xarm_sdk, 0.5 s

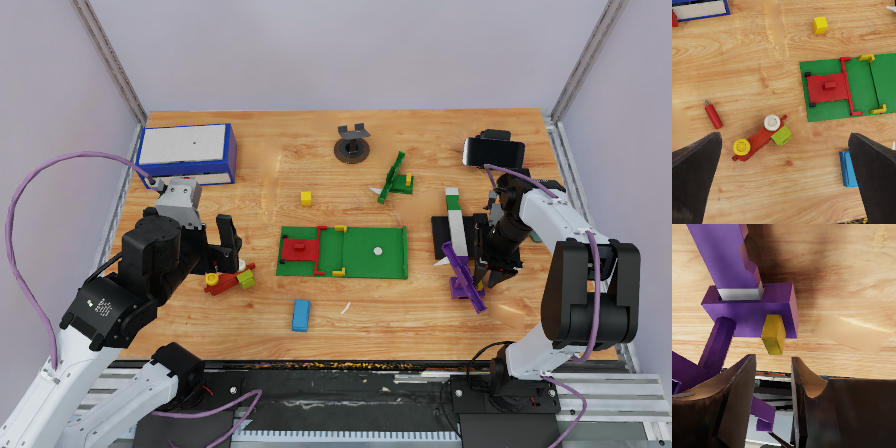R 214 -283 71, -3 15 -99, -15 -98 -15, 25. L 206 233 257, 87 -18 -46, -16 -98 7, 90. Camera -196 -4 958, 52 2 -85, 1 -100 -2
right.set_servo_cartesian([213.9, -282.8, 70.7, -171.5, 2.9, -8.0])
right.set_gripper_position(234)
left.set_servo_cartesian([206.0, 232.7, 257.0, 170.7, -62.4, -1.1])
left.set_gripper_position(844)

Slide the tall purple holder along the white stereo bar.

right.set_servo_cartesian([216.9, -280.7, 80.0, -176.2, 8.4, -64.6])
right.set_gripper_position(244)
left.set_servo_cartesian([206.0, 232.6, 257.3, 170.6, -62.4, -1.0])
